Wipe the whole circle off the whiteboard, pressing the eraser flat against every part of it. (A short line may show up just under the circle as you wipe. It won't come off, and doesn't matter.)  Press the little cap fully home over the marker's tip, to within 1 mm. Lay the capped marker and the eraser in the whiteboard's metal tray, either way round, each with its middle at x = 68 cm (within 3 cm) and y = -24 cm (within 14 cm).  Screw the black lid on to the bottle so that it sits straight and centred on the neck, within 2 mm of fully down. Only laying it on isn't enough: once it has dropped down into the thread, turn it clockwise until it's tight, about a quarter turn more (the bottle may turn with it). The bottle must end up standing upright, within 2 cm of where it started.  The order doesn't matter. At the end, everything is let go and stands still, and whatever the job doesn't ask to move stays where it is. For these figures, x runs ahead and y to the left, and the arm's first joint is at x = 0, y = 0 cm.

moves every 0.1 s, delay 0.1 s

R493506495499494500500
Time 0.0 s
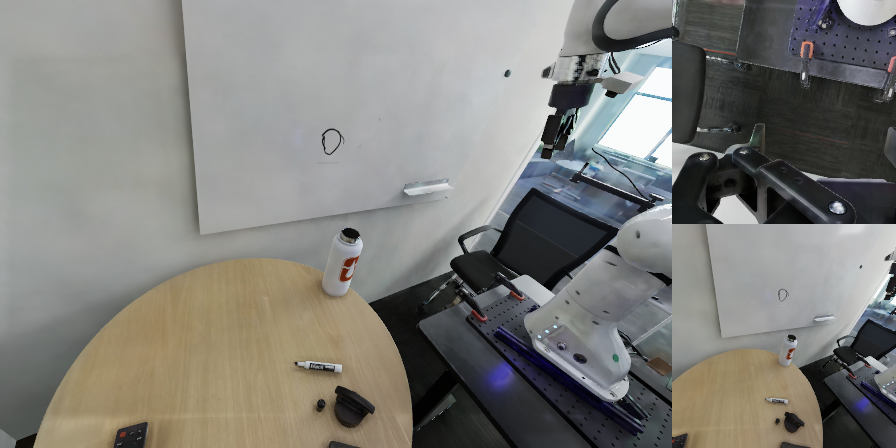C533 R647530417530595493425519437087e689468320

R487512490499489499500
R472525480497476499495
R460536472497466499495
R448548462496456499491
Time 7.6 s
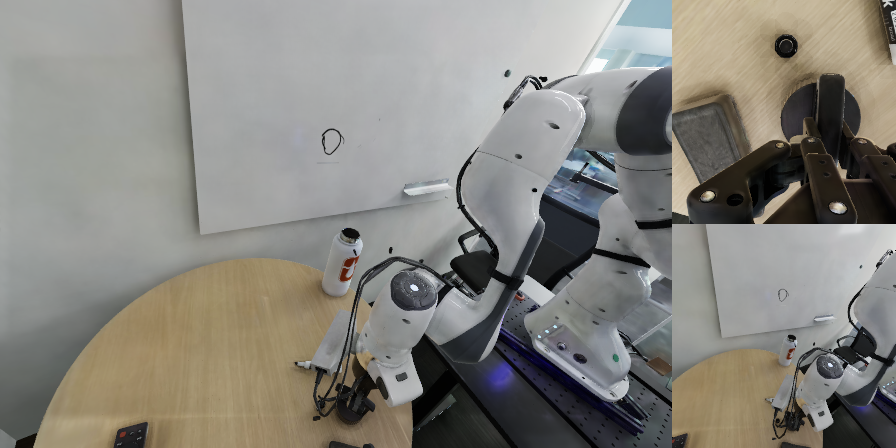C533 R542653320499600500540500592017e602496356

R496430539506509501490
R496424550508511502490
R498422556509513502490
R499423558509514501490
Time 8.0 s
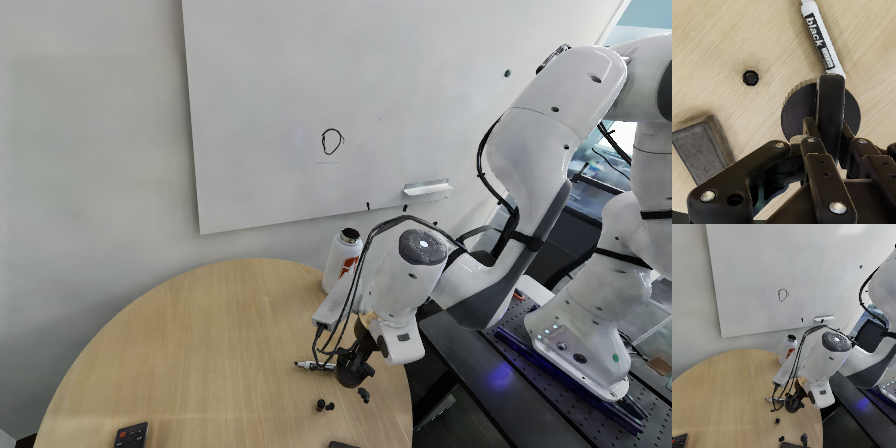C533 R538637332496600507547495588017e610485359

R498424557507516501490
R496426556506516501490
R494430557504517501490
R493432558502518500490
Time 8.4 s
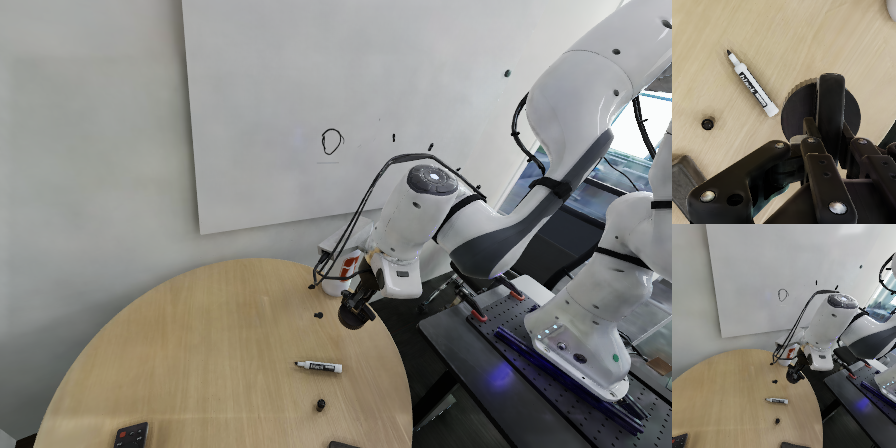C533 R536615353496598517562489578017e624473360

R494438561499523501490
R492443563497526501490
R494457566494531503490
R497471568491534505490
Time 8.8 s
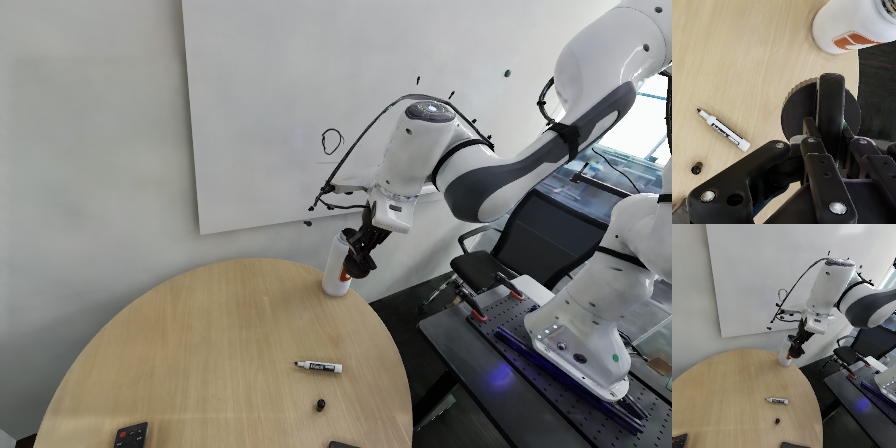C533 R535595377498598520582490556017e635467362

R499488559490534506490
R501499551490532506490
R497503533491526506490
R493504521493520506490
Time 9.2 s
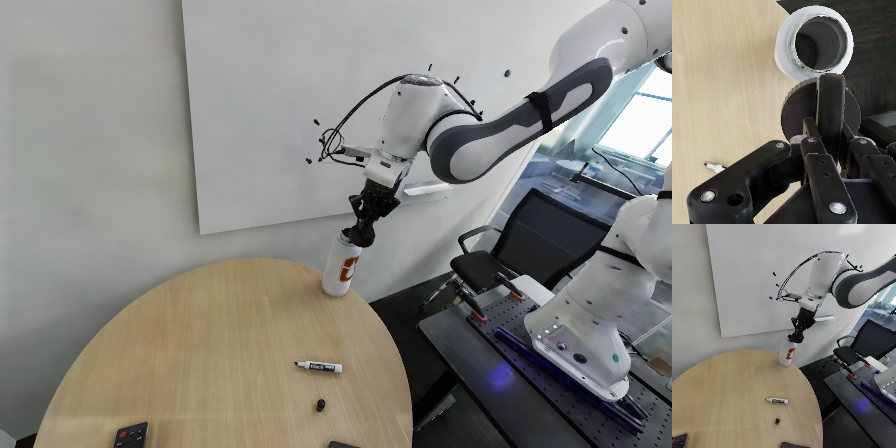C533 R538592396499599514595496531017e638466365

R489504507494512505490
R487504498495507503490
R486504493496504503490
R486503492497502502490
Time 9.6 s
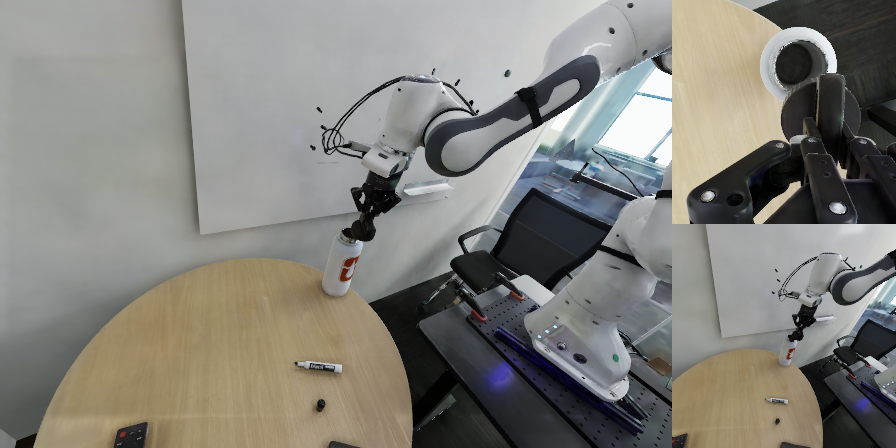C533 R540592401498599512598499518017e639466367

R486503492497501502490
R486503492497501502490
R487503493497501502490
R489502495
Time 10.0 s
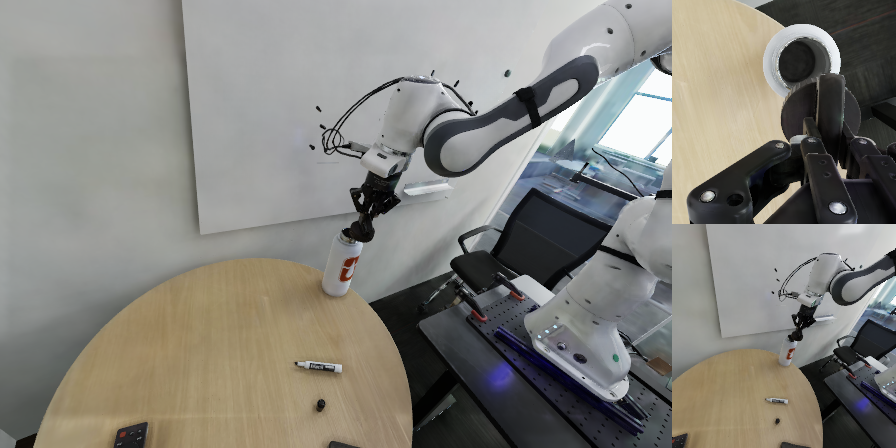C533 R538593400497599510599501517017e638466367

R492501498
R496500499
hold
hold
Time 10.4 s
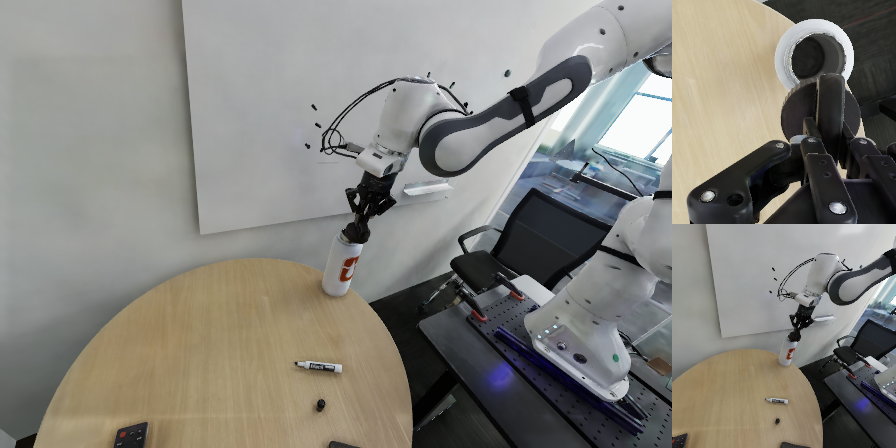C533 R536593399496600509599502516017e637467368

hold
R502499500
R502499500
R502499500
R502499500
R502499500
R502499501
R502499500
R500500511
R498501522500499499490
R496504533
R494507540499499498490
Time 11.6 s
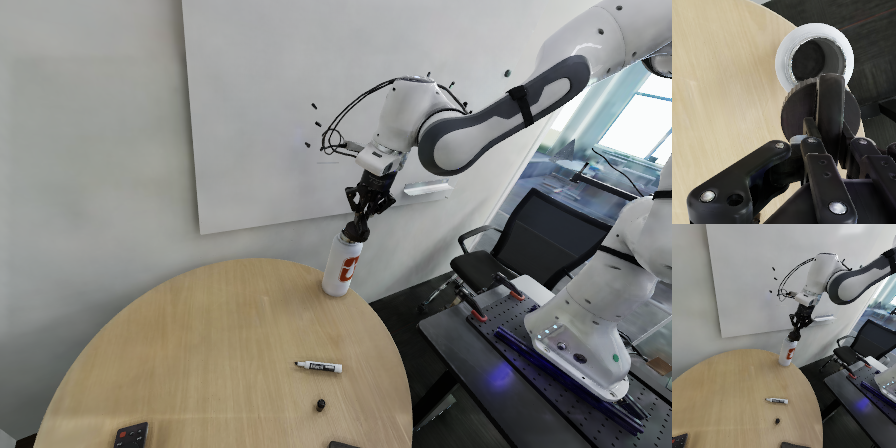C533 R536593402496600509599503516017e636468369

R494513532
R494519522499499498490
R495522511
R496523506
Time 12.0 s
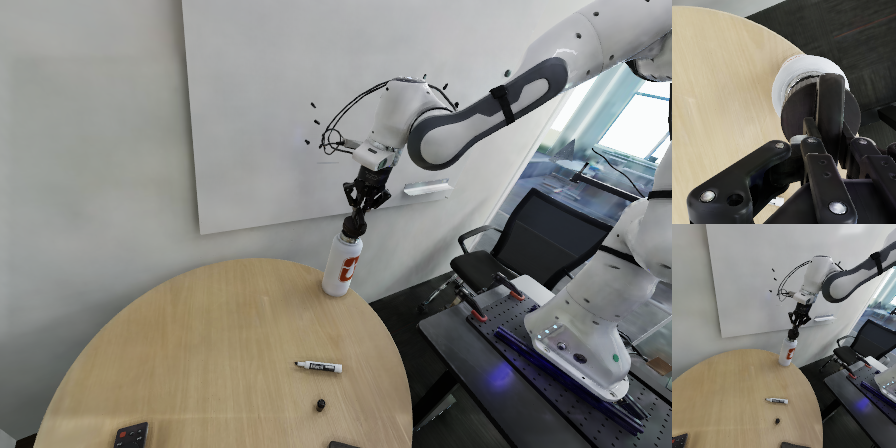C533 R535596410497600507599502516017e634469372

R496522505
R495521506
R497520507
R498523505
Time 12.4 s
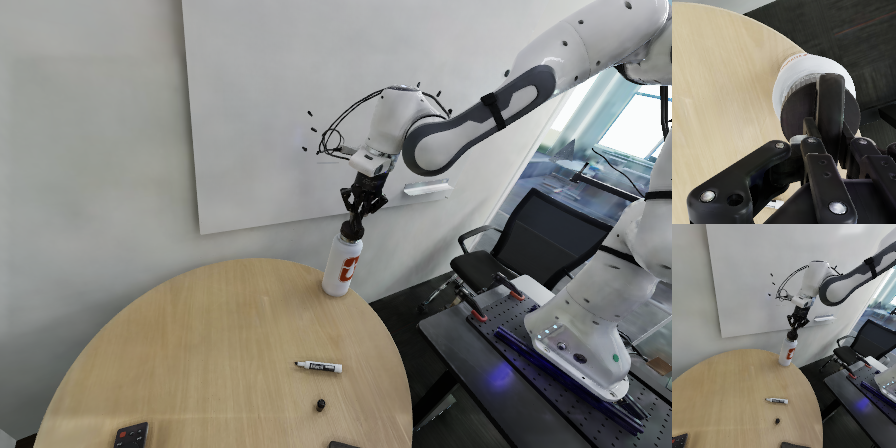C533 R534599410497600507599502516017e631471374

R498522503
R498517503
R497510504
R497505505
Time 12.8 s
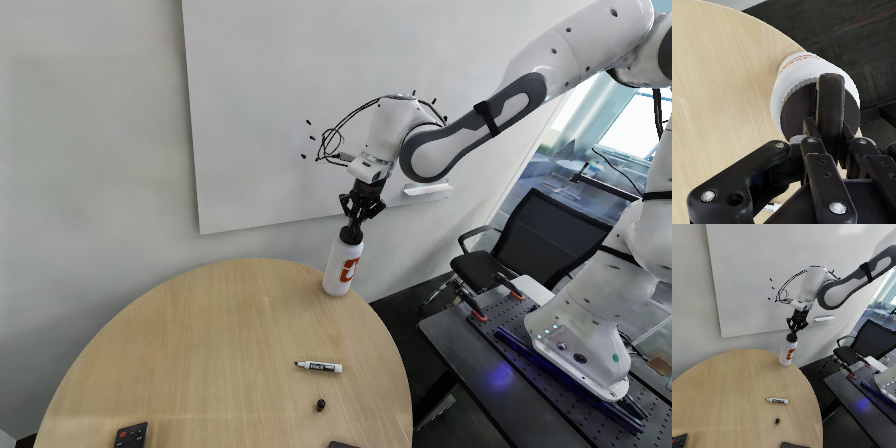C533 R535603410497600506599502517017e630472375

R498505505
R498505505
R498505505
R498505504
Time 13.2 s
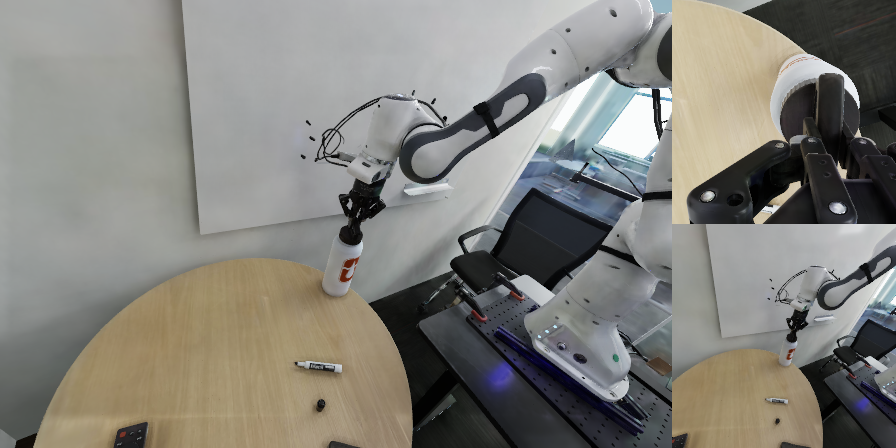C533 R534603410497600507598501518017e630472376

R499505502
R499505501
R499505499
R500504498
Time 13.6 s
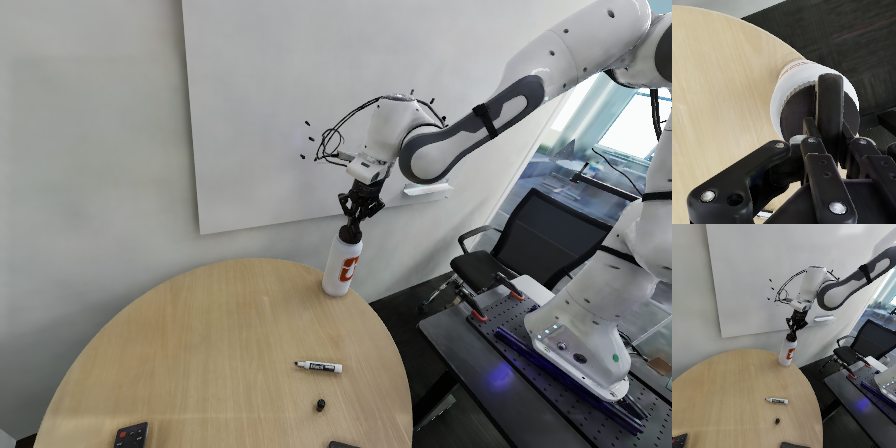C533 R534603411497600509598501517017e629473376

R500504498
R500504498
R500504498
R501504498
R501504498
R501504498
R501504498
R501504498499507499490
R501503498499514499490
R501503498499528499490
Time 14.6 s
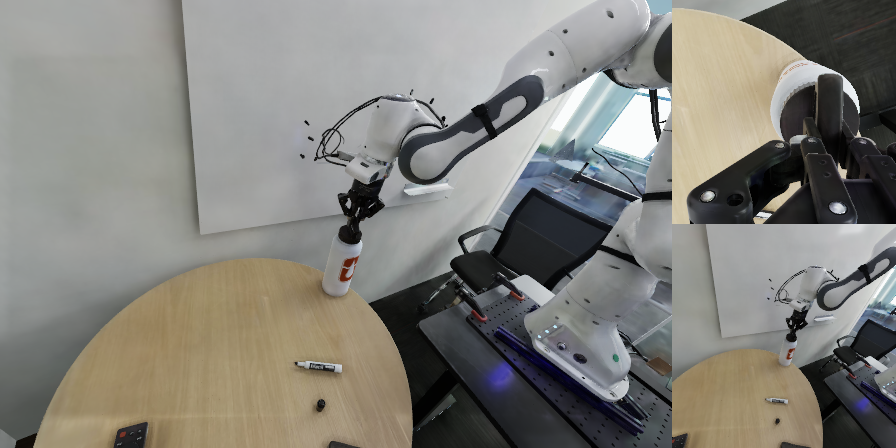C533 R534604412497600509599501514017e629473375

R501502497499540499490
R500502497498552499490
R500502497498559499490
R500502497497564499490
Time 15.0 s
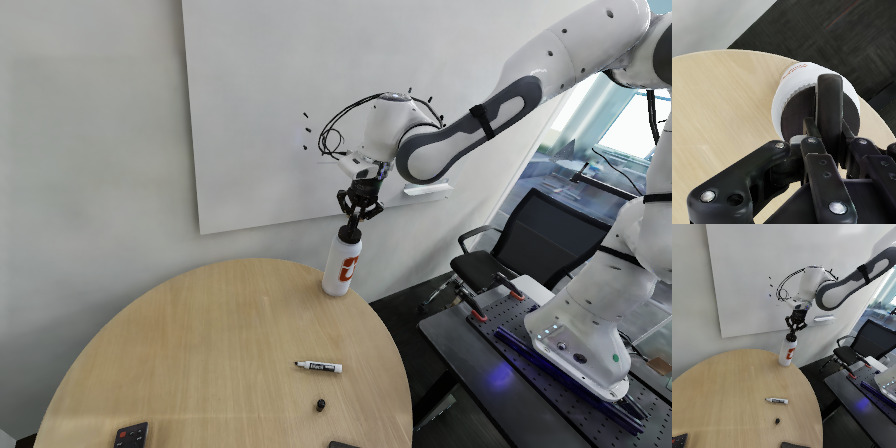C533 R534604412501599510594503466017e627474374

R499502497497566499490
R499502496497565499490
R499502497497564499490
R500502497497557499490
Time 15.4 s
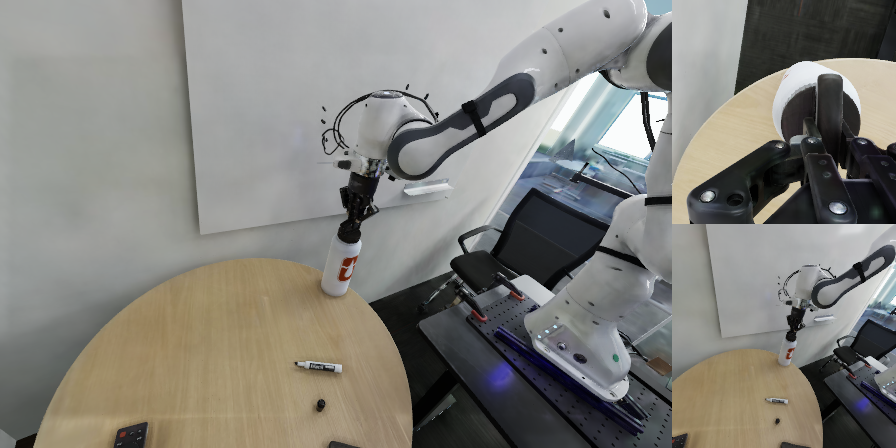C533 R534604412506600508554503416017e625475373

R500502498497550499490
R501502497497538499490
R501502497497529499490
R502502497497518499490
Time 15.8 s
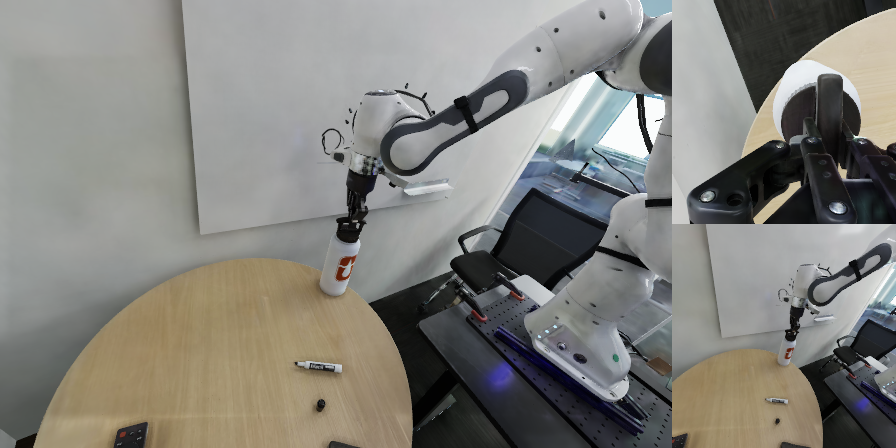C533 R533604413507600505516504401017e623476372

R504502497497511498490
R505502496496506498490
R506501495496504498490
R506501495496503498490
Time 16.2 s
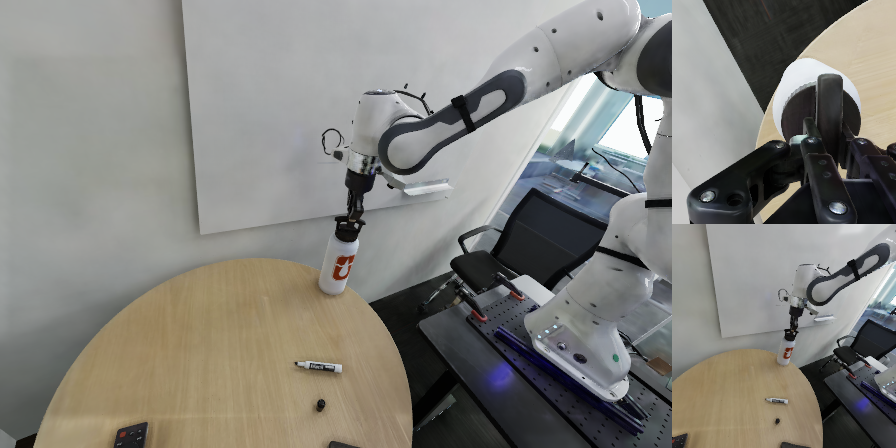C533 R532604413507600504506504400017e623476372

R506502495496502498490
R506502495496502498490
R506502495497501498490
R506501495497500498490
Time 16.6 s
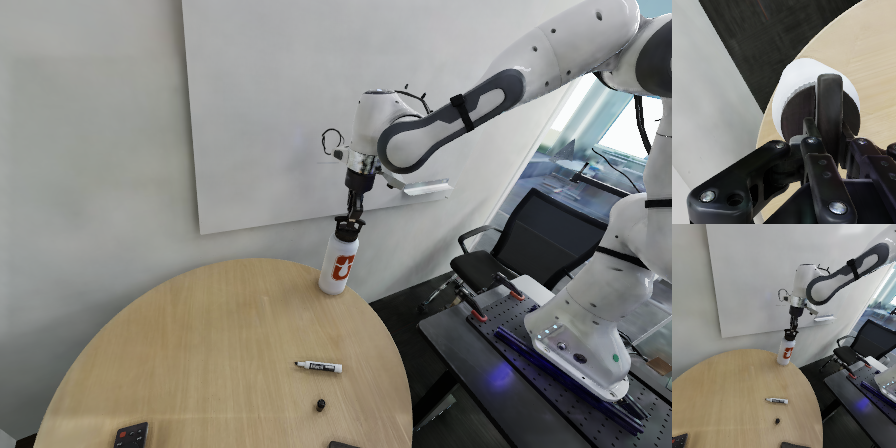C533 R532604413507600503503503400017e623476373

R506501495498500498490
R506501495498500498490
R506501495498500498490
R506501495
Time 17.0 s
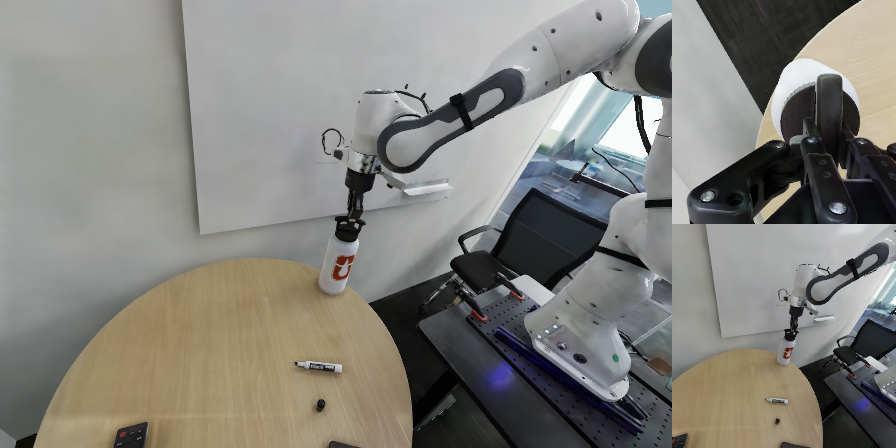C533 R532604413507600503503503400017e623476373

R506501495
R503501497499500499490
R500500500500500500490
R500500500500500500527
R500499500500500500527
R500499500500500500527
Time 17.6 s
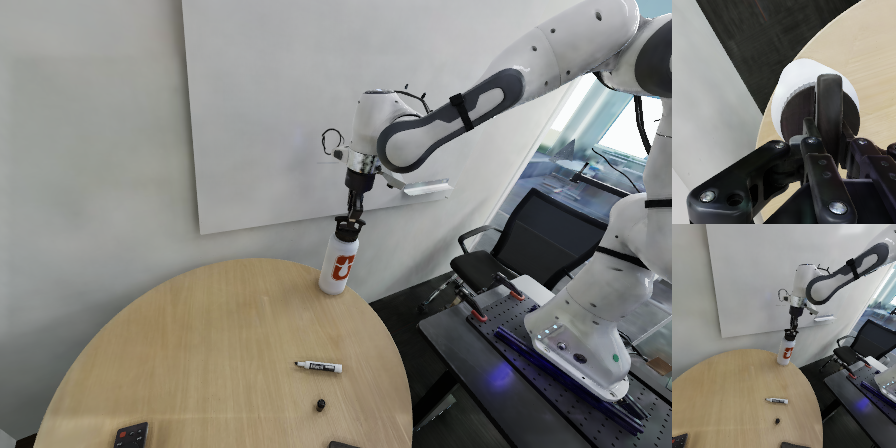C533 R533605413508600502503502400027e622477373

R498495500500500501518
R496489501501500502508
R495486501
R495475501
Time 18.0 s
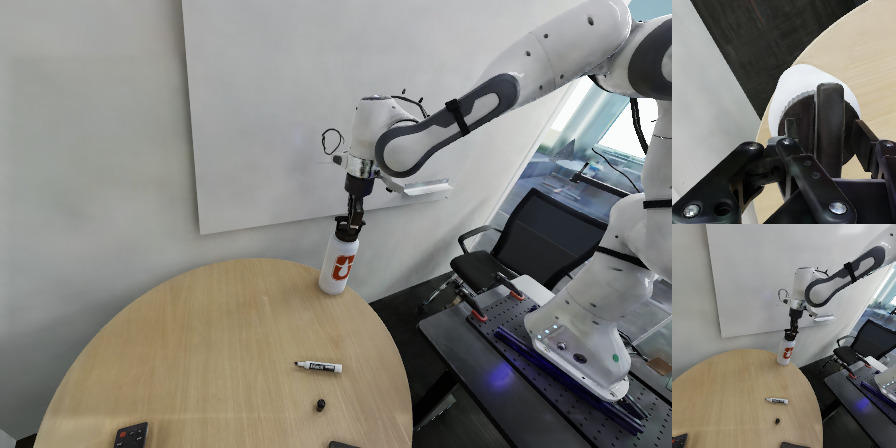C533 R533606413508600502503502400044e622477373

R498466499
R500460484500500500500
R502458469499500498500
R500470442499500496507
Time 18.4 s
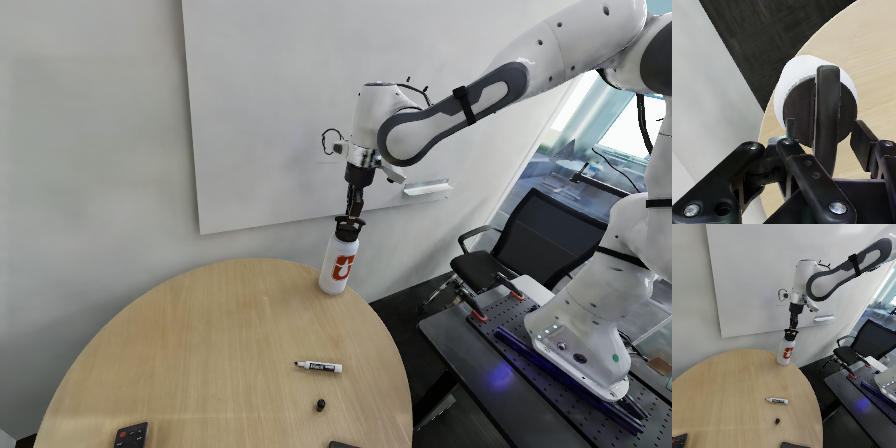C533 R531597411507600503503503400044e624475371

R499483421499500496507
R499499410499500495510
R503512408499500495505
R507524413499500495509
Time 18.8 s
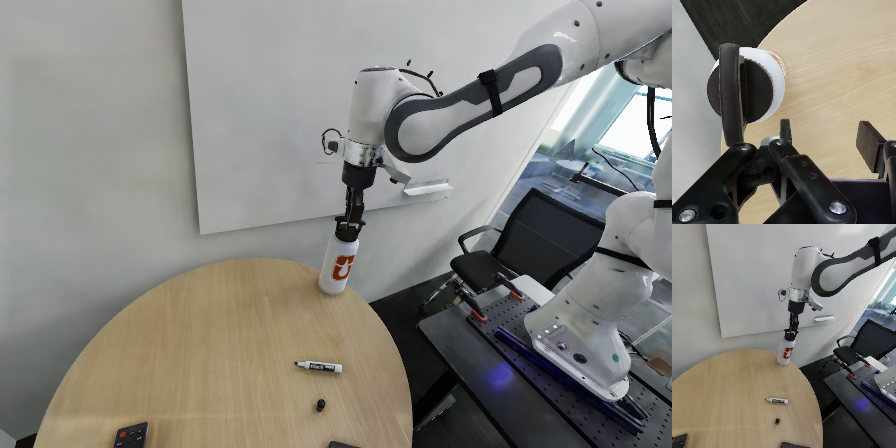C533 R528594386511599501503501400056e625473364

R509533418500501495505
R508541422500501495508
R506547424500501496500
R503552426500501496507
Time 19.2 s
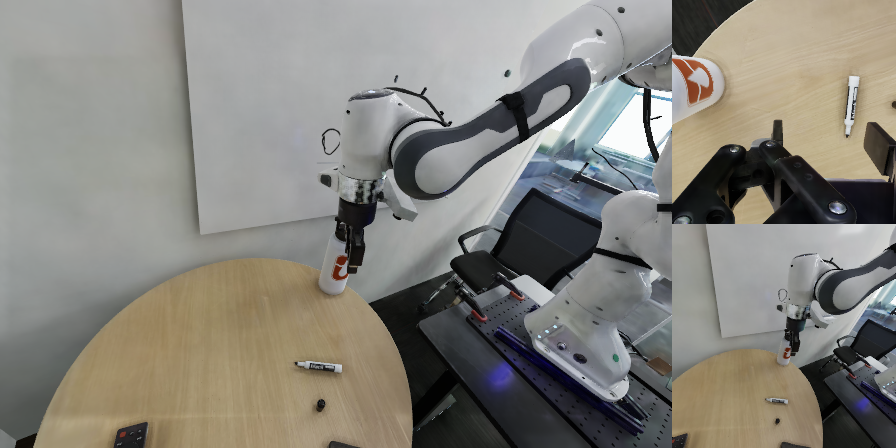C533 R530603360517599500503500400066e621475358

R503555427501502497500
R501556427501502497506
R499555427
R498554426501501498505
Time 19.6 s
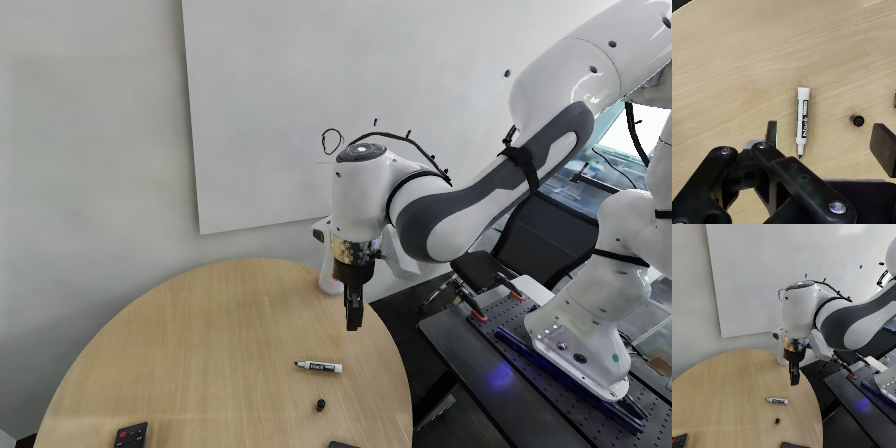C533 R533619336521598499500499400073e613482352

R498553426501501498500
R499551427501502498500
R499549428501502498500
R498543437
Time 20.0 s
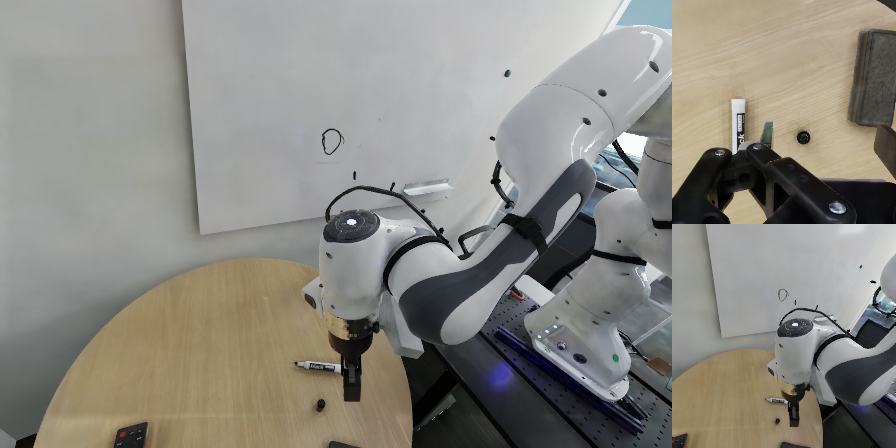C533 R535632315524597499499499400075e606490345

R497538445501501499500
R495529459
R494522470
R494513484
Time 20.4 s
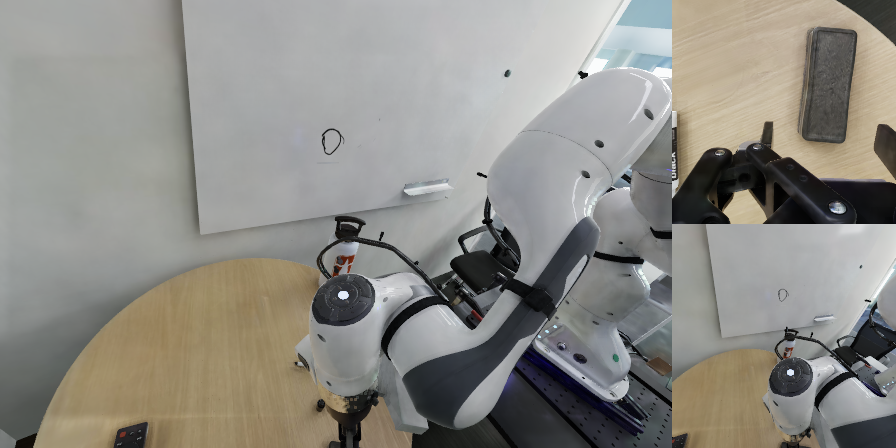C533 R536642298527596499497500400075e601499338

R494507493
R495503499
R496502501
R497501501
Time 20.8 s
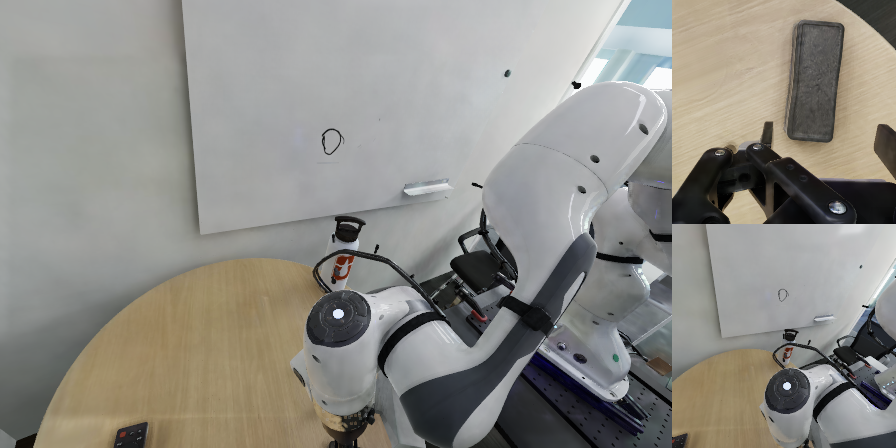C533 R536644295526596499497500400075e600502336

R498502501
R498502500
hold
hold
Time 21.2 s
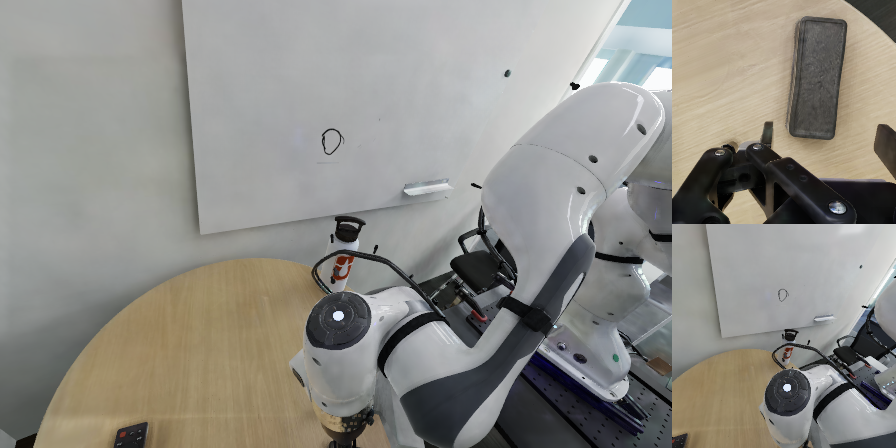C533 R535644296526597500497501400075e599503336

hold
hold
hold
R508511499500502500500
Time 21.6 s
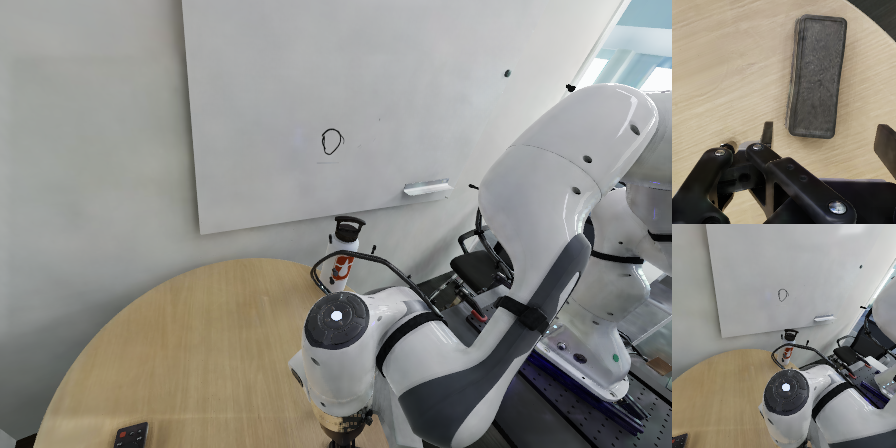C533 R535645296526597499497500400075e599504337

R515523498500504499500
R525539497500506500500
R532550497500507500500
R532550497500505500500
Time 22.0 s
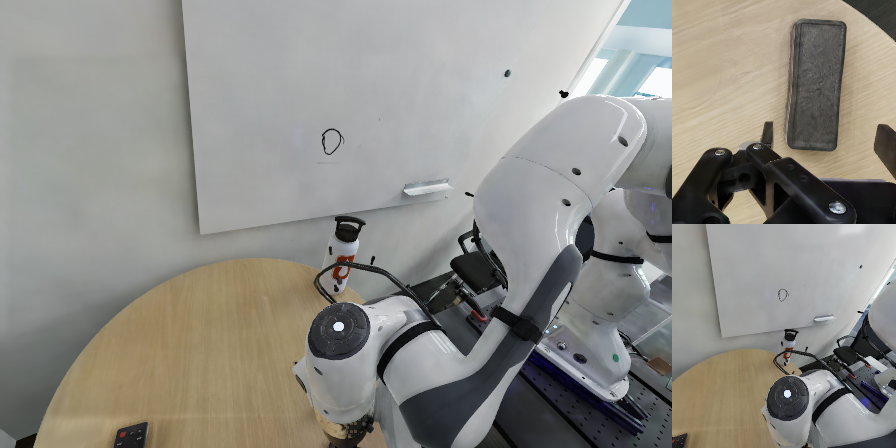C533 R539653295527596498492500400075e597507336

R529544498500503501500
R518527500
R509512502
R503501504501500501460
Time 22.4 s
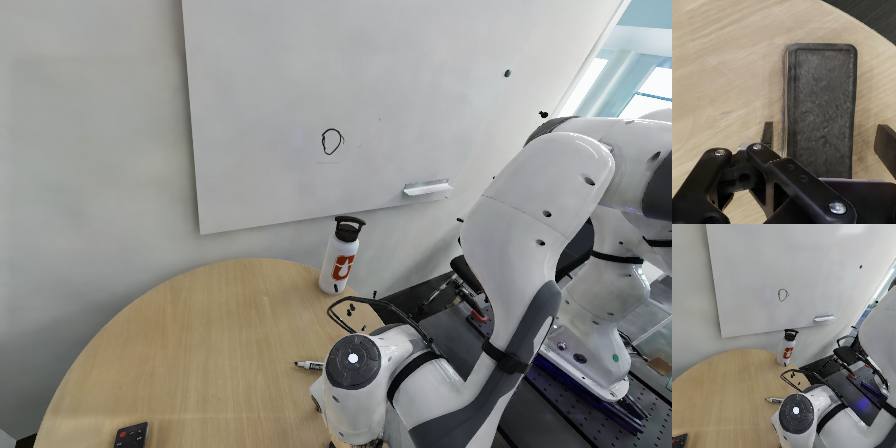C533 R546664293527596496490499401075e595512336

R501497504501500501460
R501496504501500501460
R501496504501500501460
R501496504501500501460
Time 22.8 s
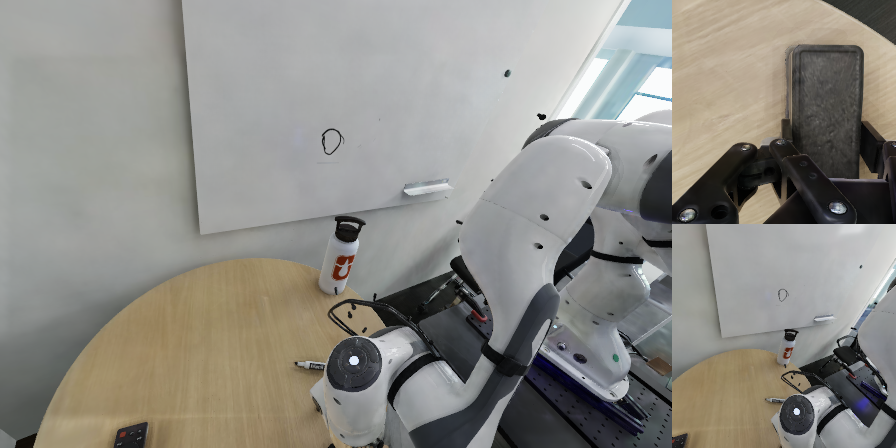C533 R546665293527596496490499401048e595512335

R502497504501500501460
R503497503501500501460
R503497502501500500460
R503497501
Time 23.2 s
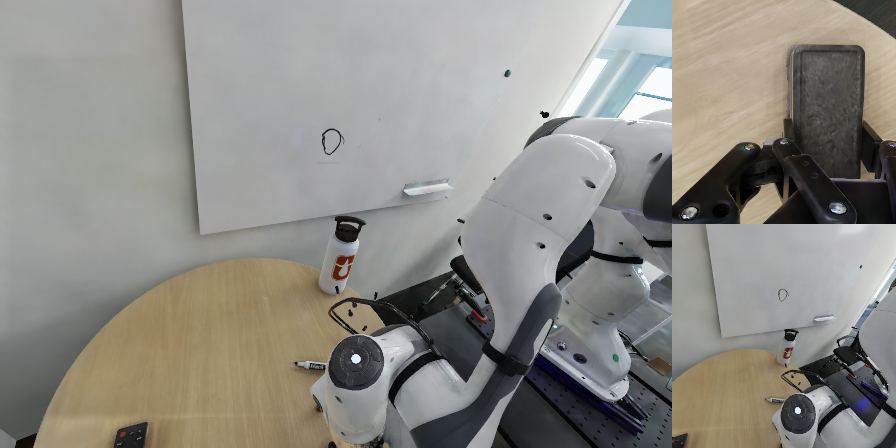C533 R546665294526597497490500400048e596512335

R502498500
hold
hold
hold
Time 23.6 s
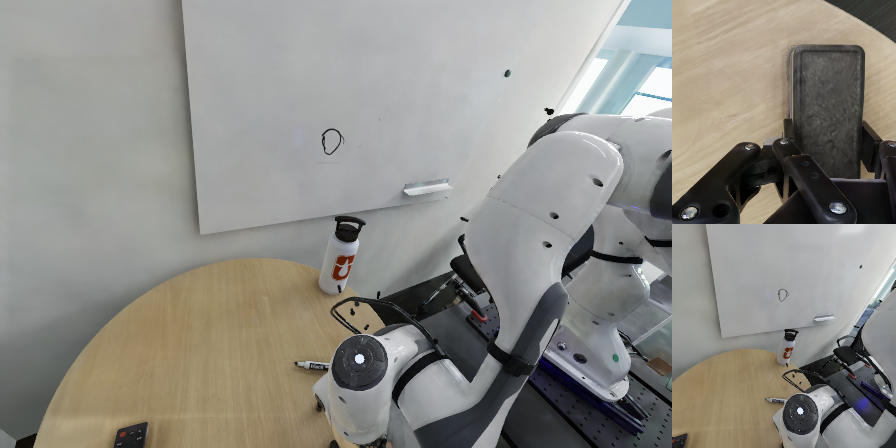C533 R546664294526597498490500401048e596511335

hold
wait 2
R500488500
R499476501
R496457517505497501490
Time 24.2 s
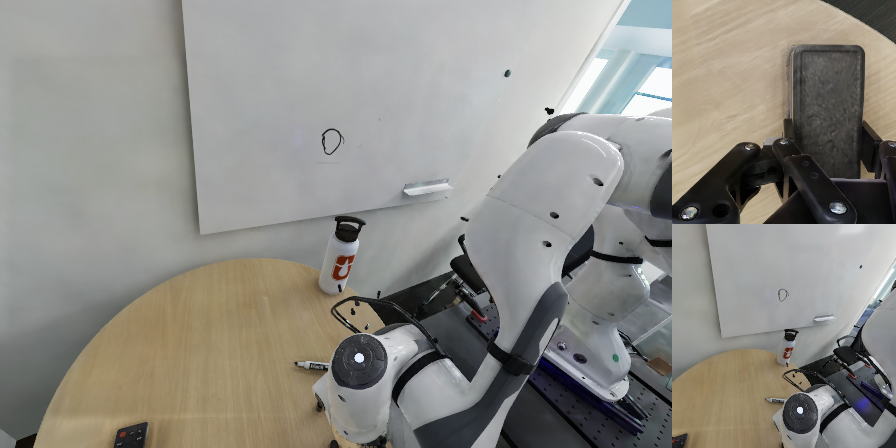C533 R546663294526597497489500401048e597508335

R495443534510494501490
R492433555516490501490
R490428570521488502490
R490428578524487502490
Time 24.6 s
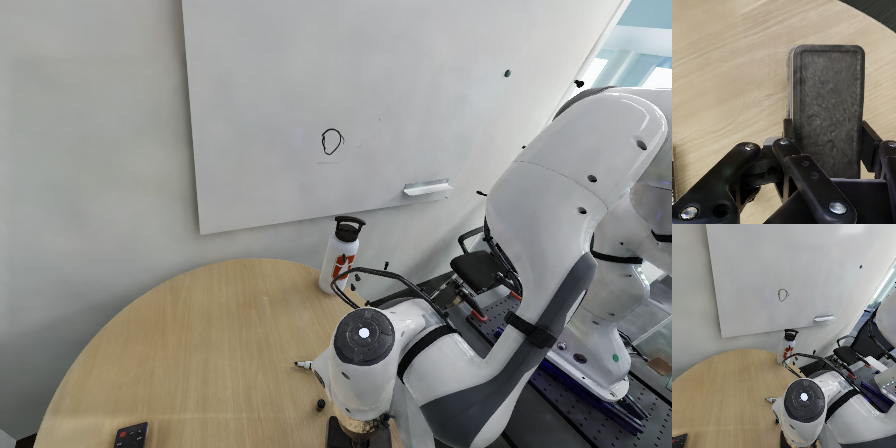C533 R542649303524597507494508401048e601500335

R490431580525486502490
R490434581526486503490
R489437581526487503490
R488439582527487503490
